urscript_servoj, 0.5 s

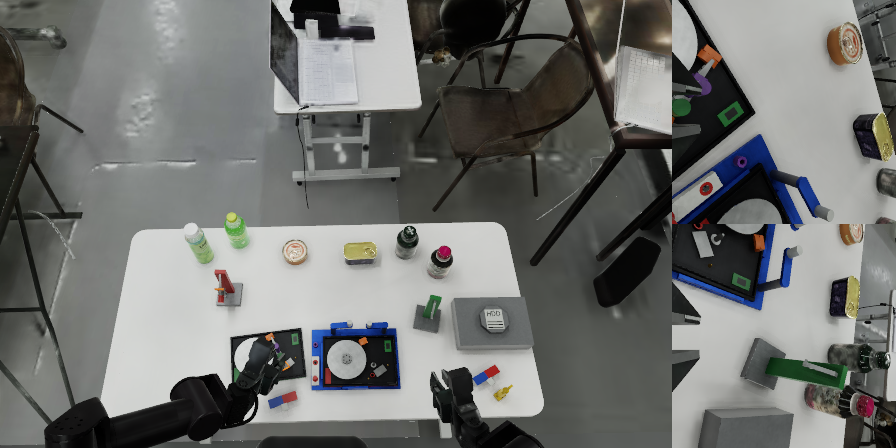R joints 11 -67 33 -113 -58 4 -23, 369 -294 143, 75 18 -64, 24 -97 1, 18. L joints -46 51 -91 -102 70 6 35, 422 123 98, 66 -29 -70, -43 -90 -3, 22. Camera 70 -49 1437, 49 2 -87, 3 -100 0
servoj([0.1856, -1.1611, 0.5743, -1.9753, -1.0165, 0.0745, -0.4005]) # right
rq_move(211) # right
servoj([-0.8034, 0.8947, -1.5877, -1.7778, 1.2182, 0.1107, 0.6096]) # left
rq_move(202) # left

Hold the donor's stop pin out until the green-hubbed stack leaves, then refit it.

rq_move(213) # right
servoj([-0.6704, 0.8319, -1.5595, -1.7124, 1.1722, -0.0615, 0.7141]) # left
rq_move(203) # left
